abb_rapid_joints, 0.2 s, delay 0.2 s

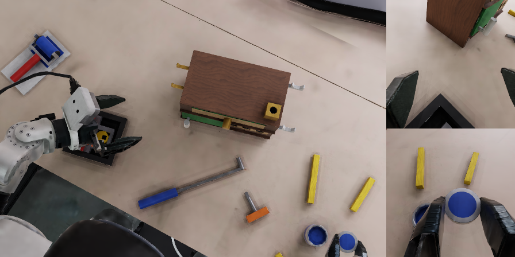R joints 17 -32 -32 -31 28 41 32, 234 -273 61, 83 20 -52, 24 -97 0, 35. L joints 13 35 16 -28 -35 34 -38, 233 160 53, 68 -62 -39, -55 -79 27, 82. Camera 146 -27 832, 17 10 -98, 50 -87 0
T_ROB_R: MoveAbsJ [16.7,-32.2,-32.5,-30.6,27.7,40.9,32.3], vmax, fine, tool0;
T_ROB_R: g_MoveTo 35.2;
T_ROB_L: MoveAbsJ [12.7,35.1,16.5,-28.1,-35.4,34.4,-38.1], vmax, fine, tool0;
T_ROB_L: g_MoveTo 81.8;

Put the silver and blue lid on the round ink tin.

T_ROB_R: MoveAbsJ [20.1,-30.5,-29.4,-32.0,25.9,34.7,35.5], vmax, fine, tool0;
T_ROB_R: g_MoveTo 0.0;
